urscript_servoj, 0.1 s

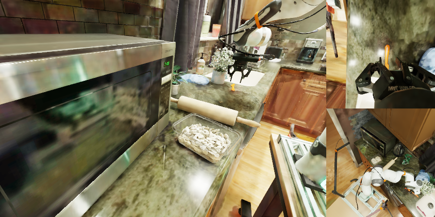R joints -29 15 -24 -115 8 129 29, 364 -472 282, 0 0 -100, 100 5 0, 55. Camera 386 642 567, 35 -81 -46, -90 -43 7
servoj([-0.5112, 0.2635, -0.4239, -2.0031, 0.1379, 2.2478, 0.5003])
rq_move(95)

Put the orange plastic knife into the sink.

servoj([-0.5114, 0.2629, -0.4208, -2.0111, 0.1388, 2.2561, 0.5010])
rq_move(97)
